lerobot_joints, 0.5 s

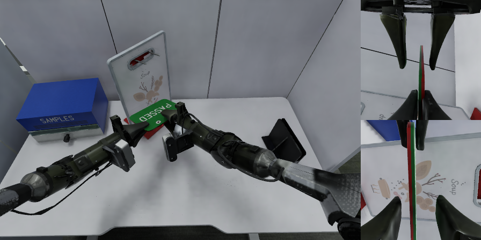R joints 43 97 -58 -9 -18 -77, 365 41 249, 68 69 -26, 25 11 96, 32. L joints -12 80 -30 47 -51 44, 333 102 244, 68 -72 -11, -27 -12 -96, 5. Camera -11 -10 699, 63 2 -78, 1 -100 -2
{"right_j1.pos": 42.9, "right_j2.pos": 96.5, "right_j3.pos": -57.9, "right_j4.pos": -9.5, "right_j5.pos": -18.1, "right_j6.pos": -77.1, "right_grip.pos": 32, "left_j1.pos": -11.6, "left_j2.pos": 80.4, "left_j3.pos": -30.5, "left_j4.pos": 46.7, "left_j5.pos": -50.7, "left_j6.pos": 43.8, "left_grip.pos": 5}

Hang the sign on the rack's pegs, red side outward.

{"right_j1.pos": 35.0, "right_j2.pos": 86.7, "right_j3.pos": -52.3, "right_j4.pos": -45.4, "right_j5.pos": -19.7, "right_j6.pos": -36.5, "right_grip.pos": 60, "left_j1.pos": -11.4, "left_j2.pos": 80.8, "left_j3.pos": -31.7, "left_j4.pos": 47.0, "left_j5.pos": -50.8, "left_j6.pos": 39.9, "left_grip.pos": 0}
